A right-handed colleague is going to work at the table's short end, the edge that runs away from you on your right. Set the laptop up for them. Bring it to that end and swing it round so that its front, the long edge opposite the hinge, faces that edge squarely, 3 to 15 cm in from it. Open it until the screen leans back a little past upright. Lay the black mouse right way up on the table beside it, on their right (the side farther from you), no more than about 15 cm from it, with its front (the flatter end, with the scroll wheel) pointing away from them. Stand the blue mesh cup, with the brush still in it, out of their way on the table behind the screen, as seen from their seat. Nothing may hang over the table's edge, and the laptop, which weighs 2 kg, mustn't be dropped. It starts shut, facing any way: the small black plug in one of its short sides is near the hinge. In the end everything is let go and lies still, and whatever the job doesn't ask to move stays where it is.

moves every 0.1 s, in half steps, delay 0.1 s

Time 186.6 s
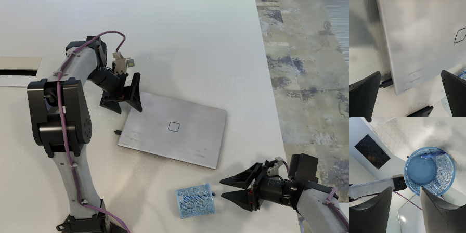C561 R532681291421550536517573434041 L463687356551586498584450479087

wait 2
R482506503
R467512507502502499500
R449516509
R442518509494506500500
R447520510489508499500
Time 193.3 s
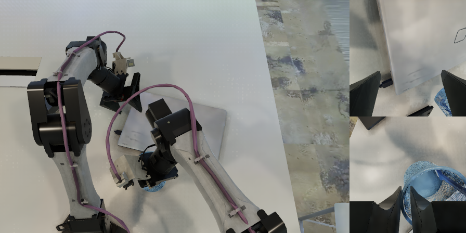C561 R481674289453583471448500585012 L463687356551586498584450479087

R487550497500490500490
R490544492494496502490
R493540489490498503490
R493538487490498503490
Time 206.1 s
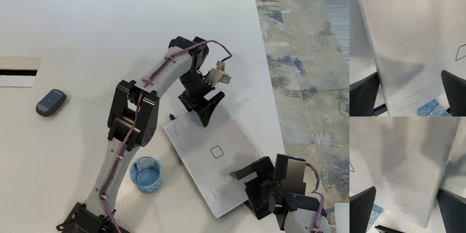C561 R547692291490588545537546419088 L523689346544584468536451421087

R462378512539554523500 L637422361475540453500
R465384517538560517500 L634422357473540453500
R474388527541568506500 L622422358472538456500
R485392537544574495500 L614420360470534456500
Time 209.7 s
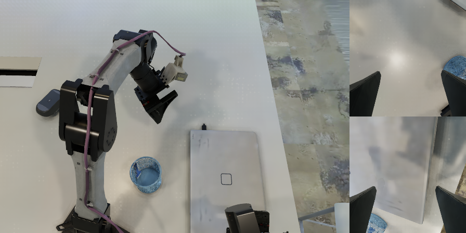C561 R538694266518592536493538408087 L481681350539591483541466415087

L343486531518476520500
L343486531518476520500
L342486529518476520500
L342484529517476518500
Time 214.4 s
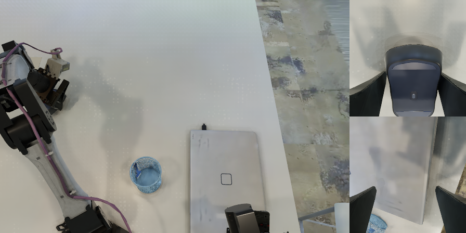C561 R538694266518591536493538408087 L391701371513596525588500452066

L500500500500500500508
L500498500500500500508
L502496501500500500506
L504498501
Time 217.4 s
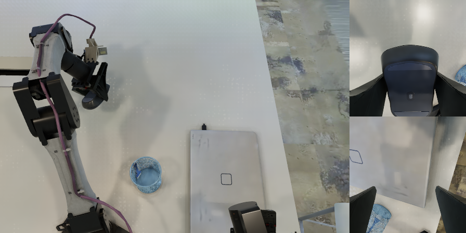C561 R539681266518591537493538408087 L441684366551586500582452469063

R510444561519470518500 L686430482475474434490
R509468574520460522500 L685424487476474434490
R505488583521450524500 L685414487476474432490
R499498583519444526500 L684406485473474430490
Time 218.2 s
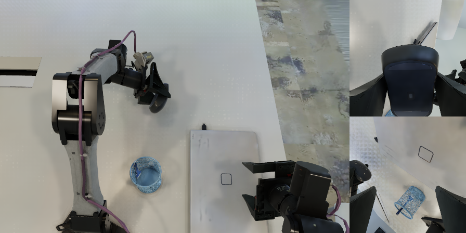C561 R547670296485577562505563422087 L494683364589546499546412496063

R491480585538436535500 L601404467458490457490
R491478585539438537500 L588410465457494462490
R495474584541440537500 L582418466458496467490
R498474581541442537500 L580424467457498470490
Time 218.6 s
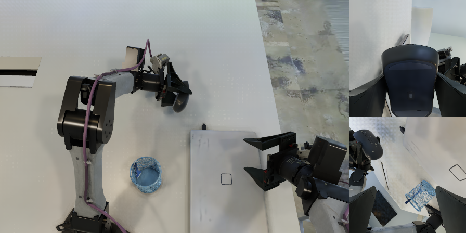C561 R550669316454559567512578439087 L512678363597526503525403504063

R502472580538446535500 L590428466456500472490
R506472579538450534500 L599434466456500474490
R504474578535454532500 L602452465453500477490
R503480574533458531500 L602478471452496484490
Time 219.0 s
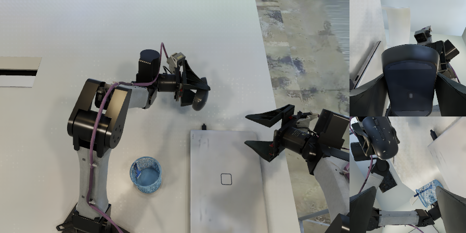C561 R552666331435542563511588454087 L526669359599510502510401507063

R487488553525466524500 L582496481454494491490
R473496532518472520500 L565496489464492495490
R466500513508480516500 L543488499479492497490
R466502505504484514500 L532486504487492497490
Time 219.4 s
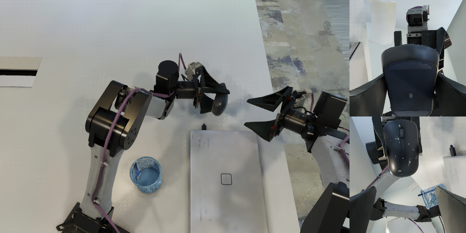C561 R552664342424528559510594468087 L539669354600505500505403524063

R479508497497490513500 L520488505493496498490
R490510494497492511500 L514488505
R496514493496494509500 L511488503
R496516493496492509500 L509484504
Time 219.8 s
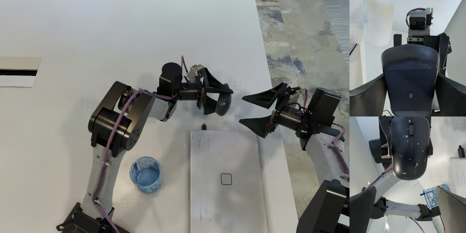C561 R549663343422525558508595470087 L541670355600505502504404529063

R496516493496492509500 L509484504
R496516493498494509500 L511484501
R496514491498494507500 L511484501
R496516491496494507500 L511484501
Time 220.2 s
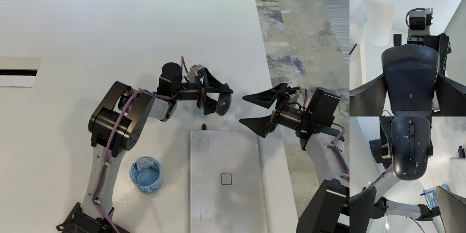C561 R549662344422525558508595470087 L541670355600505502504404529063

R495518489494492508500 L509484502
R495516489496492507500 L509484502
R496514493500494506500 L509484502
R496514493502494506500 L509484502
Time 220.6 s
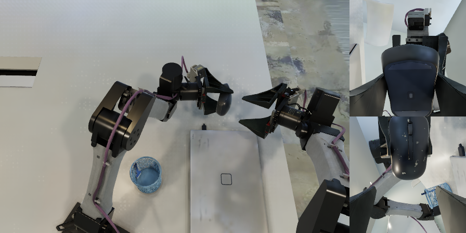C561 R549663343422525557507594468087 L541670355600505502504405530063

R496514493500494506500 L509484502
R495516489496492507500 L507484502
R495516489496494507500 L503486505
R496516491498494507500 L501490504
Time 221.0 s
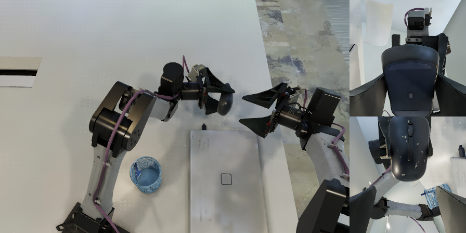C561 R549663343422525557508595469087 L542669355600505502504404529063

R496514493500494506500 L501494502
R496516491498494507500 L501496502
R496516491498492507500 L501496502
R496516491498494507500 L501496502
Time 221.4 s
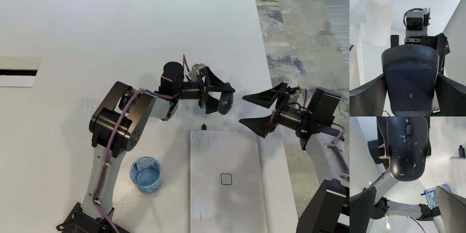C561 R549663343422525557508595469087 L542668355600504502504404529063

R496516491498494507500 L500496500
R496516491500494506500 L500496500
R496516491498494507500 L500496500
R495518489496492507500 L498496501
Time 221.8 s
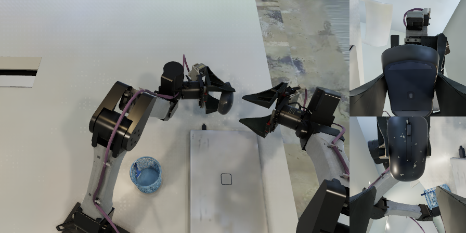C561 R549662344422525558508595470087 L542668355600504502504404529063

R495518489496492507500
R496516491498494507500
R496514493500494506500
R496514493500494506500
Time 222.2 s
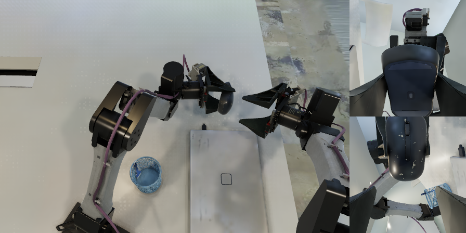C561 R549663343422525557508595469087 L542668355600504502504404529063

R496516491498492507500
R496516491498492507500
R481516497498494507500
R466516505500494506500
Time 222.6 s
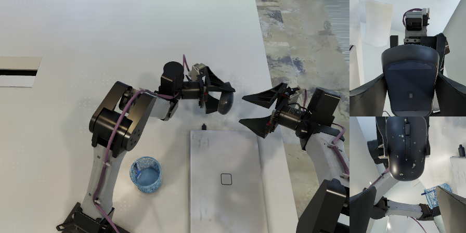C561 R549662343422525557508595469087 L542668355600504502504404529063

R450520507496494507500
R442530507487496507500
R446538508484498508500
R453542510484500508500
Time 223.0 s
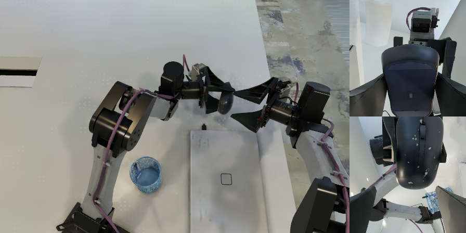C561 R540660347420522556509596474087 L542668355600504502504404529063

R467544507483502506500
R472548503483500506500 L501498498
R474548496485498506460 L505498495
R476546494489496505460 L506498492
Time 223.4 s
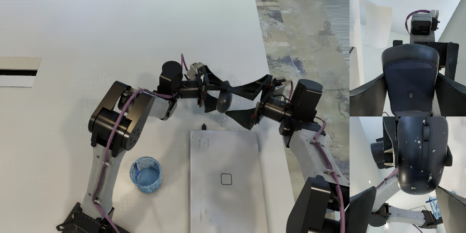C561 R539661349422524558507595471070 L541668357600504504502404529063

R475536492491494504460 L507502488
R475522492495494503460 L508506481
R475522492495494503460 L507506480501506502490
R478524493495494503478 L507506478501508502490
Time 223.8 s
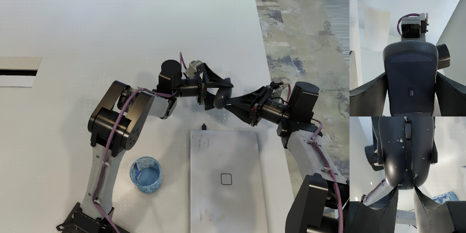C561 R538663349421524557506595469003 L541667359600504507501404529063

R482524494495496503500 L508506475501510502490
R484524494495496503500 L508506475501510502490
R484524494495496503500 L508506475501510502490
R486526493495496503500 L507506473501510502490
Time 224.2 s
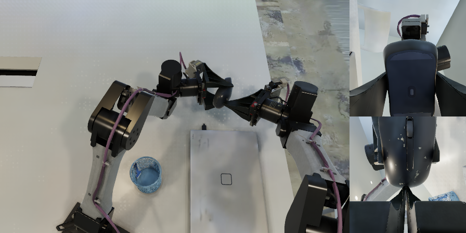C561 R537663349421523557506595470000 L541667359600504507501404529062

R486526493494496502500 L507506473501510502490
R486526493494496502500 L506504476500510500490
R486526493494496502500 L506504476500510500490
R486526493494496502500 L506504476500510500490
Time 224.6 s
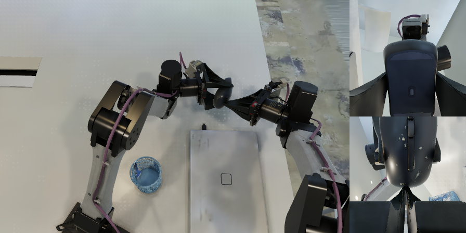C561 R537663349421523557506595469000 L541667358600504507502404528062

R486526493494496502500 L506504476500510500490
R486526493494496502500 L506504476500510500490
R486526493494496502500 L506504476500510500490
R486526493494496502500 L506504476500510500490
R486526493 L506504476500508500490
R488526495 L507504478498508501490
R489526497 L505506480499506502490
R491524498 L508504481499506502490
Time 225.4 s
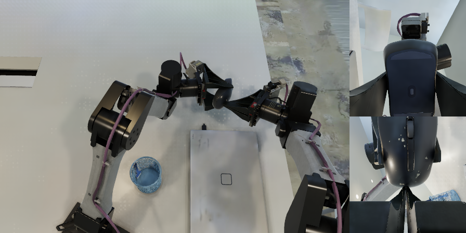C561 R537663348420523556506595469000 L541667358600504506502404528062

R491524498 L508504481498506501490
R493524498 L506504482498506501490
R493524498 L506504484498506501490
R494524500 L506504484498506501490
R496524499 L506504484
R496524499 L504504484
R496524499 L504504484
R496524499 L505504486
R498524501 L503504487
R498524501 L503504487
R498524501 L503504487
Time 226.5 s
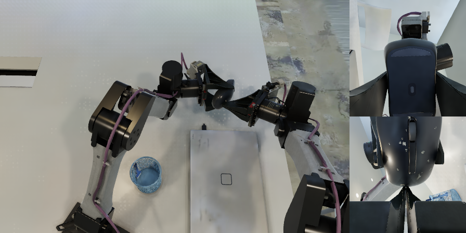C561 R536663348420523555506595469000 L542667357600504505502404528062

R498524501 L501504489
R500524500 L501504489
R500524500 L500504492
R502524501 L498504494
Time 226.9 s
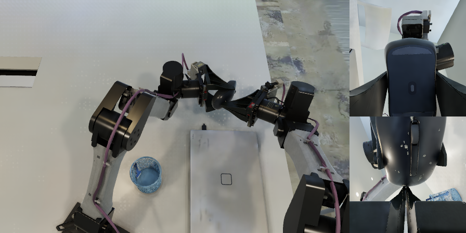C561 R535663348419523554506595469000 L542668356600504504502404528062

R504524501 L498502494
R505524503 L497502497
R507524502
R507524502
R507524502
R514526498499508502540
R519528495500512506540
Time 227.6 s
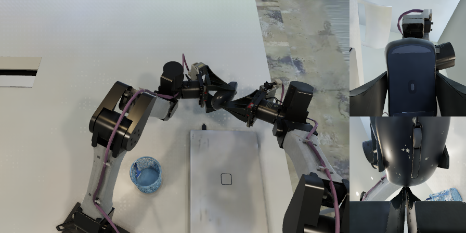C561 R534663347419522554506595470006 L542668356600504504503404528062

R523526494496514507540
R529514492492514510540 L495498512
R528508497492514508540 L495496514
R524498498493510506523 L496496518500492500490
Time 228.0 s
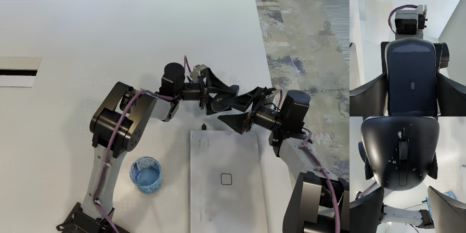C561 R534668346420519558502596472081 L543668352600504499504404528062

R522492498495506503506 L494496524500490500490
R522490496 L491496529502488499490
R522488496 L491496529500488500490
R522486496 L492496531500486500490
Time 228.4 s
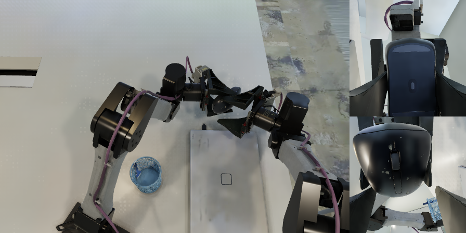C561 R534668346421520558501595469086 L543668351600504497504404528062

R522486496 L492496531500486500490
R522486496 L492496531500486500490
R522486496 L492496531500486500490
R522486496 L492496531500486500490
R518486497 L492496531500486500490
R509486496 L494496531500486500490
